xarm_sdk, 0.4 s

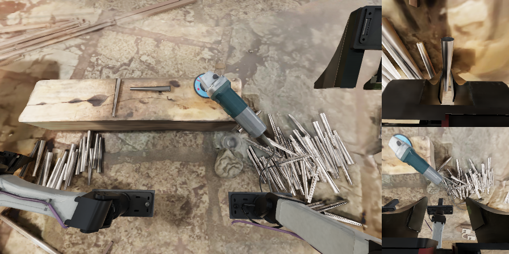R 273 -279 457, 47 -2 -88, -2 -100 1, 87. L 137 727 17, -17 1 -98, 18 98 -2, 15. Camera 113 4 703, 27 1 -96, 2 -100 0
right.set_servo_cartesian([272.9, -278.8, 457.4, 179.1, -27.9, -0.5])
right.set_gripper_position(850)
left.set_servo_cartesian([136.6, 726.8, 16.6, -178.7, -9.9, 169.3])
left.set_gripper_position(144)

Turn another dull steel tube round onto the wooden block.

right.set_servo_cartesian([272.8, -278.7, 457.5, 179.1, -27.9, -0.5])
left.set_servo_cartesian([137.0, 729.1, 70.4, -179.2, -9.6, 169.4])
left.set_gripper_position(0)
